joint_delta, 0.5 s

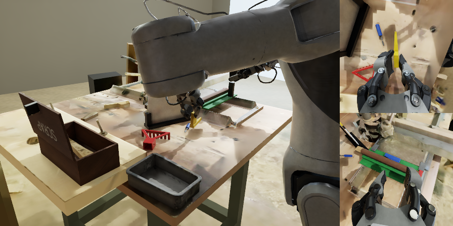R joints -115 51 81 -134 28 14 -37, 423 -229 152, 79 38 -48, 45 -89 3, 44. L joints 15 -25 -10 -120 18 -24 -52, 345 138 102, 11 -48 -87, -98 -21 0, 10. Camera -155 789 427, 64 -67 -37, -73 -69 0

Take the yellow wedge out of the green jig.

R519567530593423324634499 L556502531529590497580490
